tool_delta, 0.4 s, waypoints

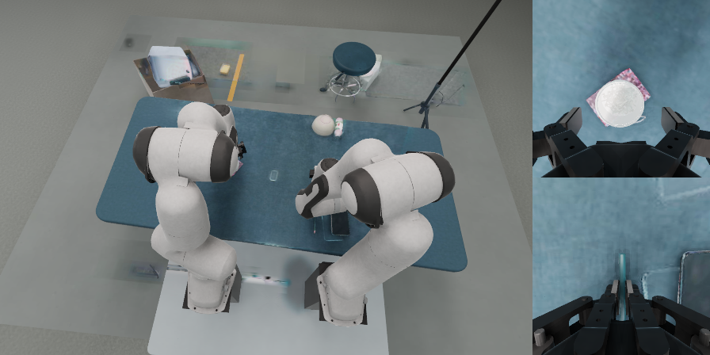R 220 1141 473, 1 100 0, 100 0 -9, 6. L -149 1096 663, 1 100 0, -95 1 -30, 85. Camera 1168, 1 89 46, 100 -1 0

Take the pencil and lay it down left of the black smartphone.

R503500502500500501494 L498500503499500500501
